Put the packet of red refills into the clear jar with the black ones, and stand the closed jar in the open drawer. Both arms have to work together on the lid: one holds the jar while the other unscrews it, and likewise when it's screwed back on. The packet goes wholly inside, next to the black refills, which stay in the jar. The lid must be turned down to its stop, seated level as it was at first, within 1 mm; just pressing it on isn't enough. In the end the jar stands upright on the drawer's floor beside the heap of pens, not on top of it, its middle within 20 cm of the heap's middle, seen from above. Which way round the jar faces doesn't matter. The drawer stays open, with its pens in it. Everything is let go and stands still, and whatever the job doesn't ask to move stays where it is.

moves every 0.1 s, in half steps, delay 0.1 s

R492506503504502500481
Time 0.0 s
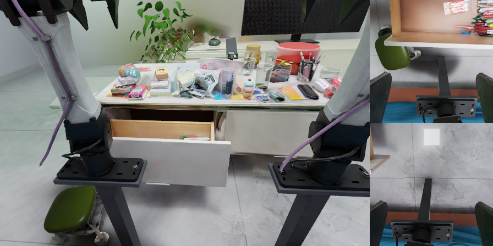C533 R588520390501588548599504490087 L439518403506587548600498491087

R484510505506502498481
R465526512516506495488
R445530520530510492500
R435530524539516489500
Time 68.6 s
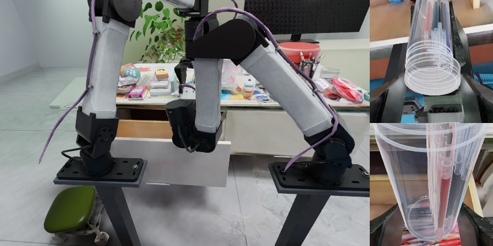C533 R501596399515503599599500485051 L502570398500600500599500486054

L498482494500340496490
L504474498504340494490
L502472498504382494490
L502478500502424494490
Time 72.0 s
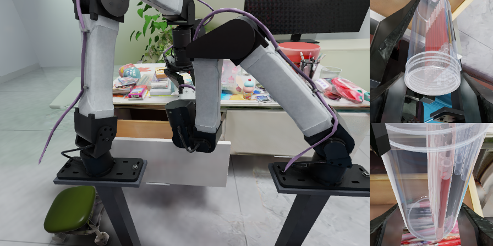C533 R501596399515503599599500485051 L502573398504600501591496542054

L498518500499622508490
L498518498501636508490
L498518500500646506490
L496518500500652506490
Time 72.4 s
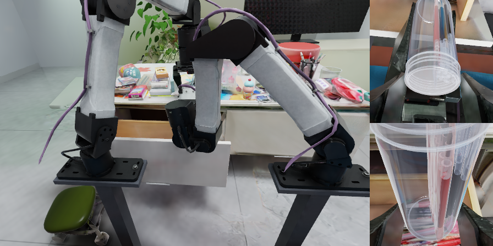C533 R501596399515503599599499485051 L502573398504600500600496496054

L496518500499638508490
L496518500499624508490
R496500500 L496518500503606510490
R496500500 L496518502507592510490
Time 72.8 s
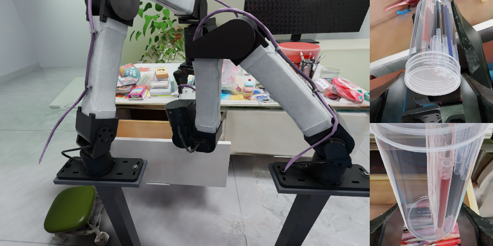C533 R502596399516503599599498484051 L502573397504600501579497439054

R496500500 L496518500507584510490
R496500502 L496518500505578510490
R496498502 L498516500504572508490
R496498500 L498516500503566510490
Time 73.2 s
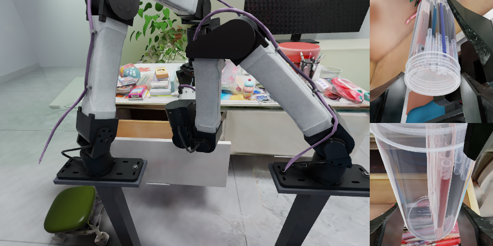C533 R502596399517503599599499483051 L502574397505600502559499419054

R494498500 L500500500500500500490
R492498501 L500500500500500500490
R492498503
R494498500
